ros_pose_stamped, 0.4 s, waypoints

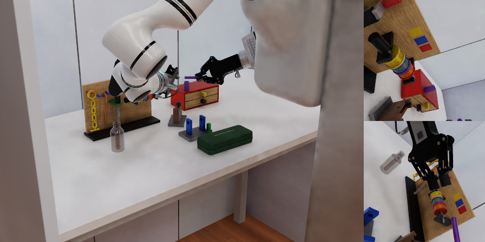R 405 -38 151, 65 64 -41, 64 -15 76, 7. L 386 75 166, 56 -78 -29, -7 -39 92, 18. Camera -631 852 578, 72 -57 -39, -62 -78 0
right_pose: {position: {x: 0.4051, y: -0.0384, z: 0.1507}, orientation: {x: 0.535, y: 0.648, z: 0.539, w: 0.053}}
right_gripper: {position: 0.0073}
left_pose: {position: {x: 0.3855, y: 0.0746, z: 0.1657}, orientation: {x: 0.792, y: 0.133, z: 0.263, w: 0.535}}
left_gripper: {position: 0.0184}

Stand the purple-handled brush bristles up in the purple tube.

right_pose: {position: {x: 0.4235, y: -0.0453, z: 0.1559}, orientation: {x: 0.439, y: 0.724, z: 0.512, w: 0.143}}
right_gripper: {position: 0.0000}
left_pose: {position: {x: 0.3997, y: 0.0991, z: 0.1683}, orientation: {x: 0.836, y: 0.110, z: 0.207, w: 0.496}}
left_gripper: {position: 0.0188}
